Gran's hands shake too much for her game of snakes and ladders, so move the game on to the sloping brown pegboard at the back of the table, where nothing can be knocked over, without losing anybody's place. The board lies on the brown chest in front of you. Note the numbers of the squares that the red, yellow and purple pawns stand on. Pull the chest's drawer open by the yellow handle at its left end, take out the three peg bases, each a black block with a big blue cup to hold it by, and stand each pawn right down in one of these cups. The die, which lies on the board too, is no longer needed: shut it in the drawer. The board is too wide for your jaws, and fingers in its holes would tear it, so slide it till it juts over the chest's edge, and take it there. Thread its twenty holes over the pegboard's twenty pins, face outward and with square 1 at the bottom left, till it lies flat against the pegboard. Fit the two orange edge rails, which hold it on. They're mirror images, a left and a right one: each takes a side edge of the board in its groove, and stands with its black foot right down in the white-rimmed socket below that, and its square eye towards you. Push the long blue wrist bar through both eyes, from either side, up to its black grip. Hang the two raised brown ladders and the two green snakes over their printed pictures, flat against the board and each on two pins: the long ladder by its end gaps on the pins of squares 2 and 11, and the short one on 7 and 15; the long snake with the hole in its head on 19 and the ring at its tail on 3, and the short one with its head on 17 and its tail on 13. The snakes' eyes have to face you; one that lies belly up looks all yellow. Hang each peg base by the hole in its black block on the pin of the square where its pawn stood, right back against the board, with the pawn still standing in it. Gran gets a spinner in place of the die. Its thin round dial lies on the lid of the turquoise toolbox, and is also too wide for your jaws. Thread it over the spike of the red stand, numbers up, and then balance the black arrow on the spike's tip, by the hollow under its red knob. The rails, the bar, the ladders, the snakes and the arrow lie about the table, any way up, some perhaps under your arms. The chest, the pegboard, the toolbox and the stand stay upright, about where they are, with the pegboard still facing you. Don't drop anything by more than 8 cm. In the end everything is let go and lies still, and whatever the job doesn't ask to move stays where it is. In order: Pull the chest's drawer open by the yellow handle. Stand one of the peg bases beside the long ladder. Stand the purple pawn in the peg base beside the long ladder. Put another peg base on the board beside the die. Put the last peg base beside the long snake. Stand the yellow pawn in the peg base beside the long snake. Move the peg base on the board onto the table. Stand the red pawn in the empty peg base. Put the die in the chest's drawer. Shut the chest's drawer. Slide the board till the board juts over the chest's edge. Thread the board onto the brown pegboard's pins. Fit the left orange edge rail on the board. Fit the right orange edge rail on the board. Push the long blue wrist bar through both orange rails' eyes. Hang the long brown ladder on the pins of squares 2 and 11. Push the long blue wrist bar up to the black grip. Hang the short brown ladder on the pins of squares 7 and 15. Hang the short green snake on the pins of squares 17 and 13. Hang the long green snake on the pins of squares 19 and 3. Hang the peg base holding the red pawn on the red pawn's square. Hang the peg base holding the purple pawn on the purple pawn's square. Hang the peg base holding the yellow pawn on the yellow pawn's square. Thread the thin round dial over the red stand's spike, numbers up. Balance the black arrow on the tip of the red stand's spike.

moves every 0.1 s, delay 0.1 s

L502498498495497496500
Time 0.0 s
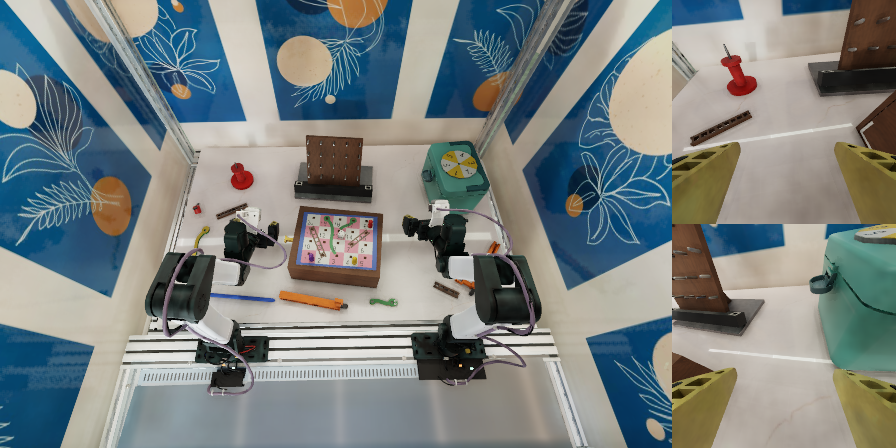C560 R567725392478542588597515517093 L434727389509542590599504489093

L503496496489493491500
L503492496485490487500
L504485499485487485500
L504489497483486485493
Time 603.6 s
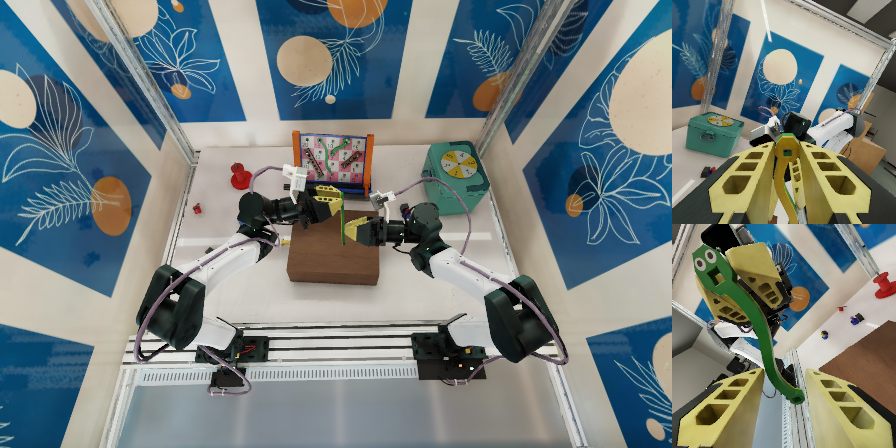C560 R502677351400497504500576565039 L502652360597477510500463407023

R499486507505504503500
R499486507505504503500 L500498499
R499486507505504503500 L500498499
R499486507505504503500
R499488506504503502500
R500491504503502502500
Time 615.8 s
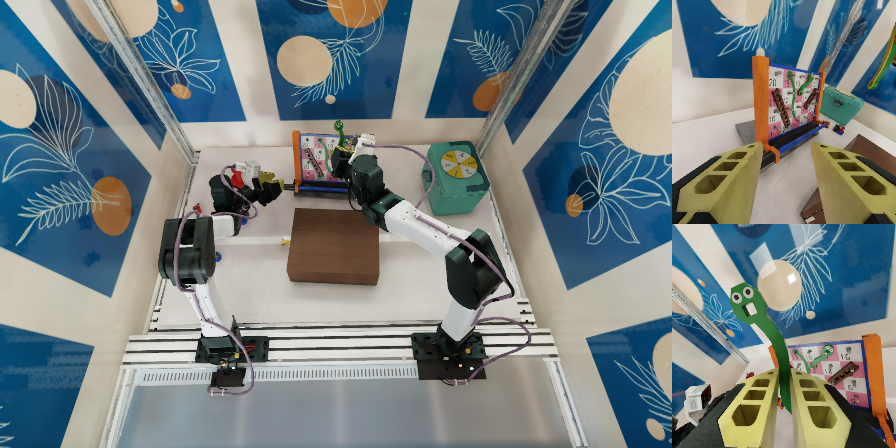C560 R500669412464511593585546527009 L453702414573511568568470432047

R493533521498524480491 L498504510
R491536518498524479491 L499504509
R488541515497522480491 L499505508
R487545512497519480491 L499507506
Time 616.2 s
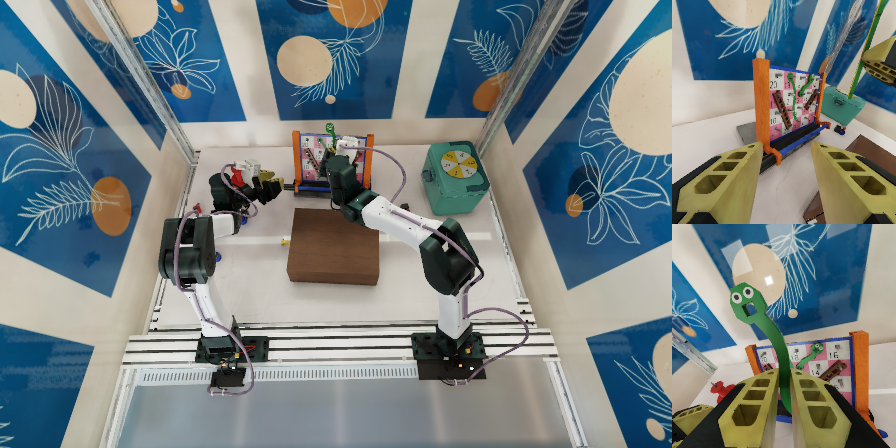C560 R496678419489516598595529506009 L452701415573511568568472432047

R490542509497516482491 L499507506
R491542509497513484491 L499507506
R492538510497510487491 L499507506
R491536510497508489491 L499507506
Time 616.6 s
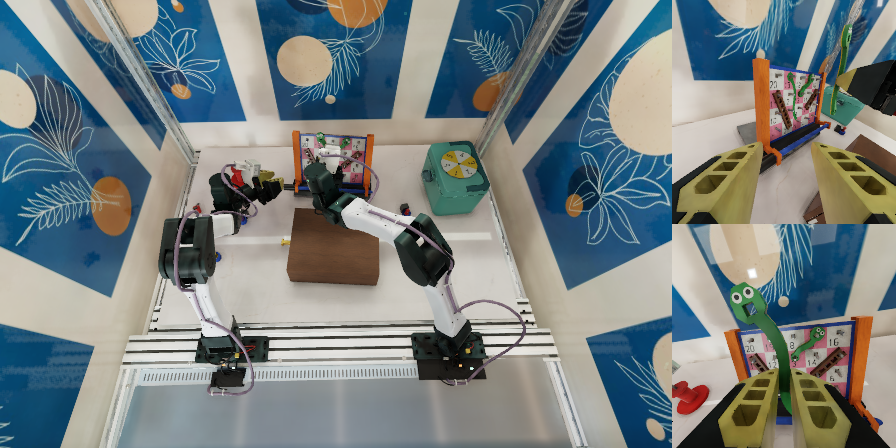C560 R492689422503519598599515494009 L452701415572511568568472432047

R493531507497506491491 L499506505
R495527508498504493491 L499503503
R497523509498503494491
R498521512499503496491
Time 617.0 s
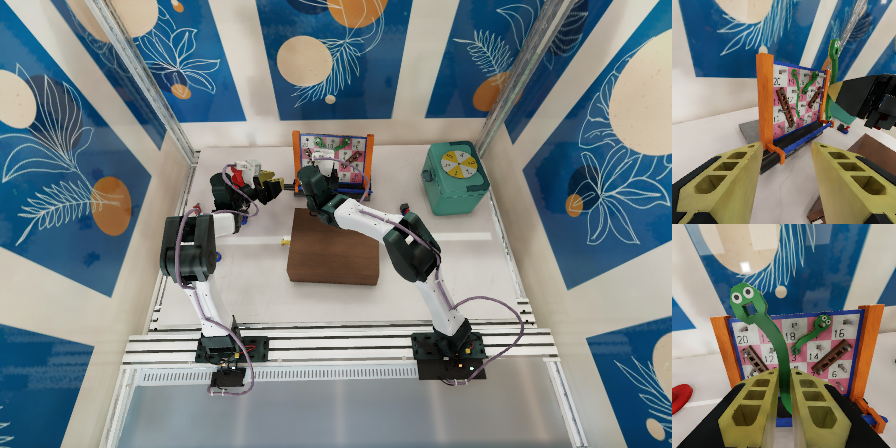C560 R490696424508521598599509490009 L452703416572512569569472433047

R500520513499503496491
R500520512499502496491
R500519512499502497491
R501518513500502497491
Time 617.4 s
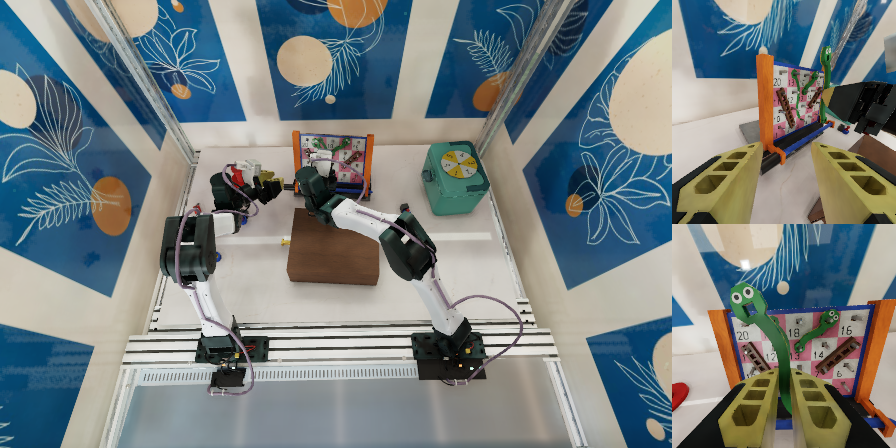C560 R489698425508521597599507490009 L452703416572512569569473433047

R502517514
R501517513
R500514511
R499511509
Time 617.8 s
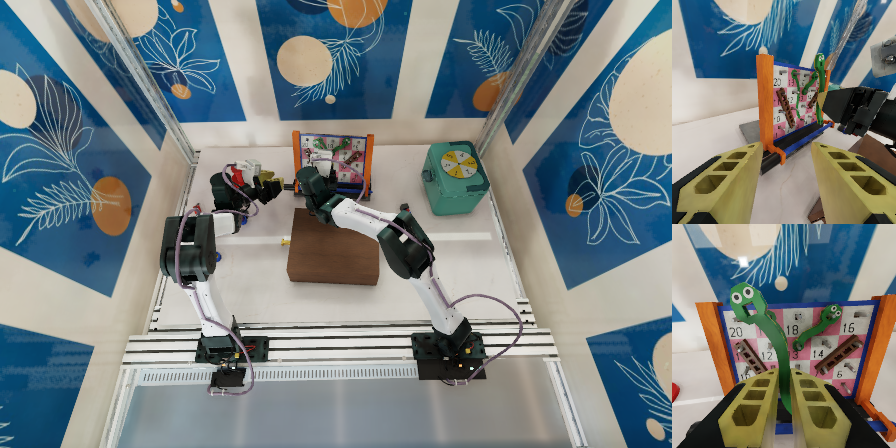C560 R490701427510522597599505489009 L452703416572512569569473433047

R498508508
R498508508
R498508508
R498508508
R498508508
R498508508
R499508507
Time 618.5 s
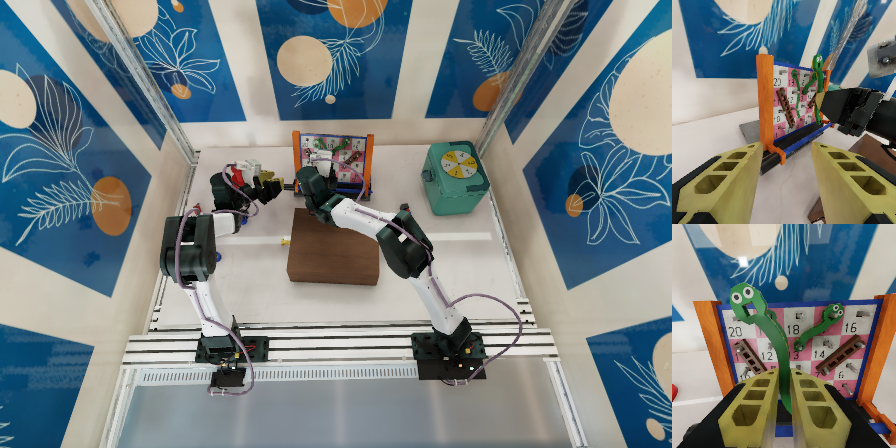C560 R489702428510522597599505489009 L452703416572512569569473433047

R500506504
R500501502
R500497501
R500497501
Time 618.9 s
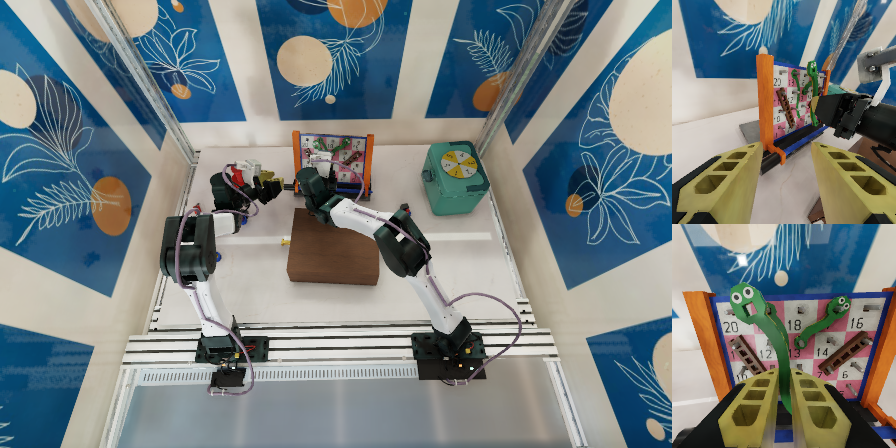C560 R489704429510522597599504489009 L452703416572512569569473433047

R500497501
R500497501
R500498501
R500498501
hold
R500498500
hold
R501502503500501502491
R502504505
R502506506
R503509507
R501509507500500503491
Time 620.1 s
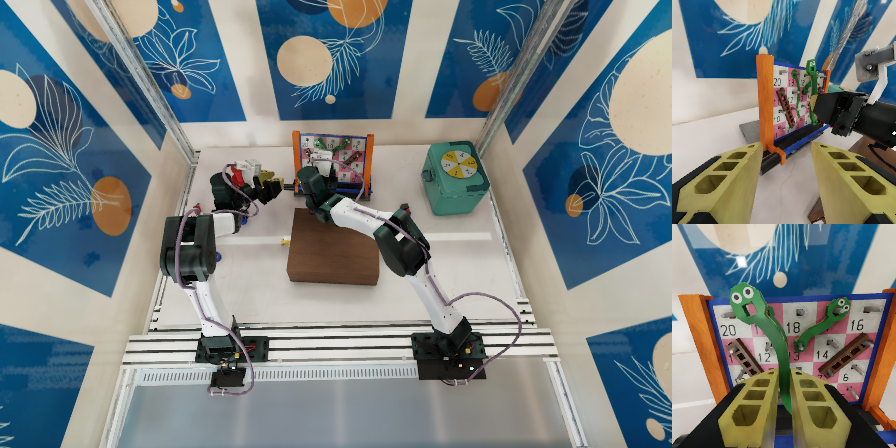C560 R490704430511521597599505488009 L452703416572512569569473433047

R500506506500499503491
R498504506500499503491
R497502506500499503491
R497502505500499503491
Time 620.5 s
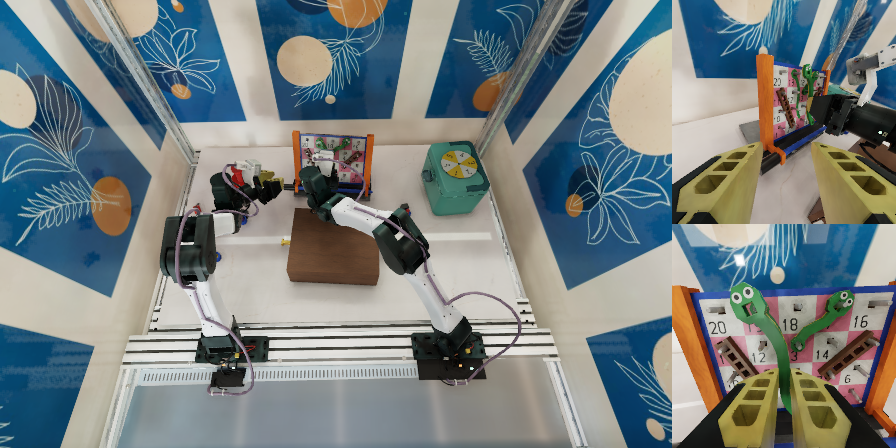C560 R491706432511521597599505487009 L452703416572512569569473433047

R498503502
R498504501
R498504500
R498504500
R498504500
R498504500
R498504500
R498504500
